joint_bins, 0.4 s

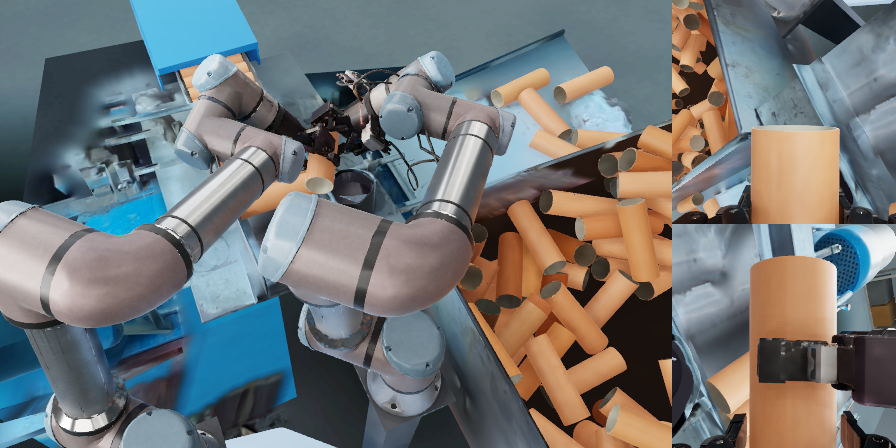R joints 46 -101 118 -91 -47 -23, 460 -239 426, 33 62 -71, 32 63 71, 72. L joints 44 -77 99 -126 -128 -21, 404 -225 423, -31 -57 -76, 36 67 -65, 57. Camera -317 56 1390, 50 -21 -84, -39 -92 0

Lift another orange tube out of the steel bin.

109 125 108 167 121 103 255 131 129 129 132 130 138 49
